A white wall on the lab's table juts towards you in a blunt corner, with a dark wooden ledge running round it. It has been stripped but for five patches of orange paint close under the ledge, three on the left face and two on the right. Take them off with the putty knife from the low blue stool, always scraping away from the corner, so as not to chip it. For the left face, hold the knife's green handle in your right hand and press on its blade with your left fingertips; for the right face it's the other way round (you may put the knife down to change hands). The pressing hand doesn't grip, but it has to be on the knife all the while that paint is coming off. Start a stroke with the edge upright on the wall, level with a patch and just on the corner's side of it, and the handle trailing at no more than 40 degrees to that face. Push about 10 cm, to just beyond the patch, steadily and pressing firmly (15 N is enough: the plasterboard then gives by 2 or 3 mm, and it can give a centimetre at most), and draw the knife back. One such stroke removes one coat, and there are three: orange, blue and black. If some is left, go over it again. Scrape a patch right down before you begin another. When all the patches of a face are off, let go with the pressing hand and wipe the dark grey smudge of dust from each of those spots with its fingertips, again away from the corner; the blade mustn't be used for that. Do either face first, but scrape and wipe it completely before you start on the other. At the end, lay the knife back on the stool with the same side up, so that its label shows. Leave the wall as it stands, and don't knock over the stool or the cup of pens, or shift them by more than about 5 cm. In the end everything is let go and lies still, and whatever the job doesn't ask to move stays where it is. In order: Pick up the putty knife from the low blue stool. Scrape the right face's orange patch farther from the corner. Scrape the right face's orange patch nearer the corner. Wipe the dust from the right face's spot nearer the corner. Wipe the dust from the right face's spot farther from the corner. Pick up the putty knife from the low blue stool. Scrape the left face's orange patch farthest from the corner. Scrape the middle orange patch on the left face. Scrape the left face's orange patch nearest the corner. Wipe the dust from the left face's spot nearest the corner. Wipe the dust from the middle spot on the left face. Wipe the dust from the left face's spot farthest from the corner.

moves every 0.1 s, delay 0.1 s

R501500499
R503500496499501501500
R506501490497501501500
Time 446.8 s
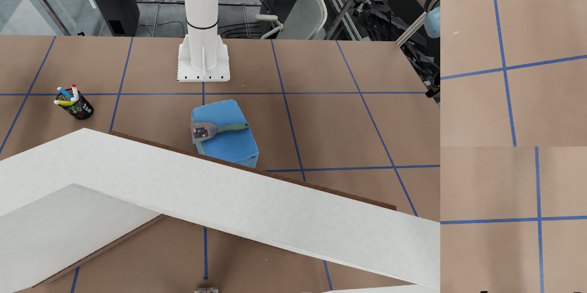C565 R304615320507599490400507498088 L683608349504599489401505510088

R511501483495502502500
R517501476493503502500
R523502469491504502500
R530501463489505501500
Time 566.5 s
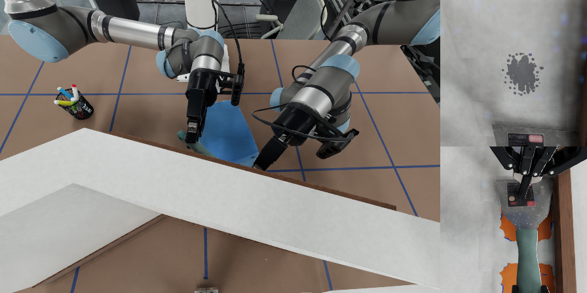C565 R492587294488500401500400500027 L521588276436521427486402484001

R500501502
hold
hold
hold
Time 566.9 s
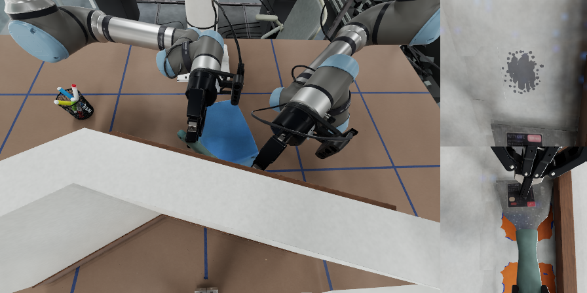C565 R492588294489500401500400500027 L520588276435521427486402484001

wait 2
R494500501 L495500501
R488500502 L489500502
R483500504 L483500504
R479500505 L479500505
R477500505 L477500506
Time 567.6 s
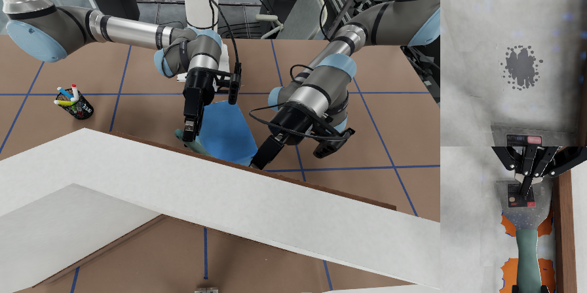C565 R489588295489500401500400500027 L518588276435521427486402484001

R476500505 L476500506
R480500505 L479500506
R479500505 L479500506
R479500505 L478500506
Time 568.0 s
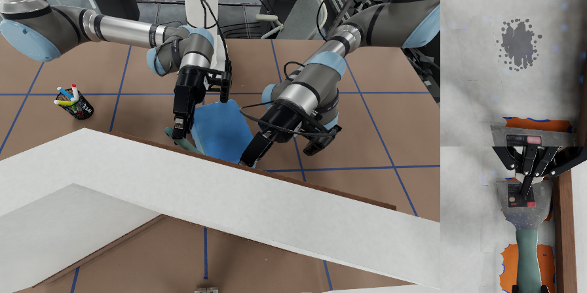C565 R485588296489500401500400500027 L514588277435521427486402484001

R478500506 L477500506
R477500506 L476501506
R476500506 L476501507
R477500506 L476501507
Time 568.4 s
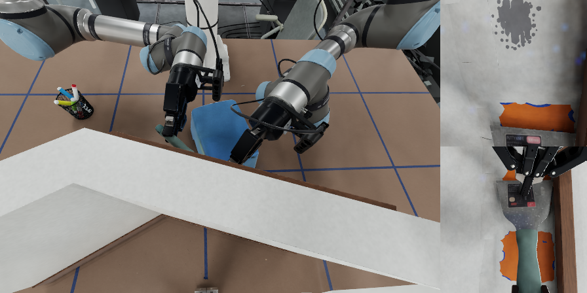C565 R479588298489500401500400500027 L508588279435521427486402484001

R480500505 L479501506
R481500505 L480501505
R482500504 L481500504
R483500504 L483501504
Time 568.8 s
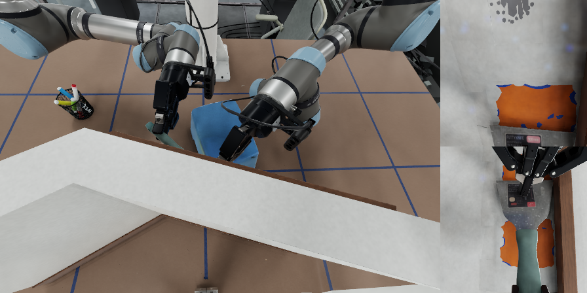C565 R474588299489500401500400500027 L503588280435521427486402485001

R484500503 L484501503
R485500503 L485502503
R486500503 L487502503
R488500502 L488502503
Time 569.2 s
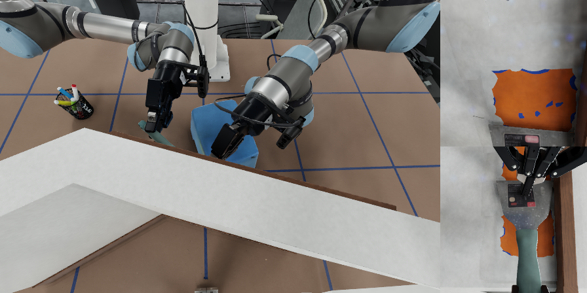C565 R470588300489500401500400500027 L499587281435521427486402485001

R489500502 L489502502
R490500502 L490502502
R491500502 L491502502
R492500501 L492502502
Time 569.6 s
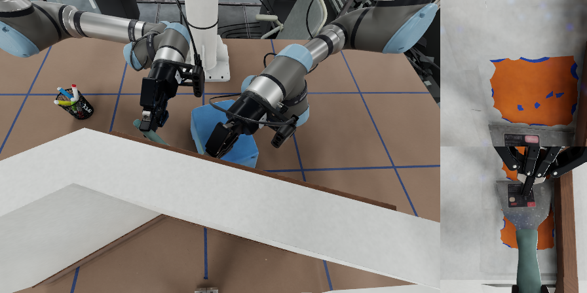C565 R467588300489500401500400500027 L496587282435521427486402485001

R493500501 L492502501
R494500501 L493502501
R494499501 L494502501
R495499501 L494502501
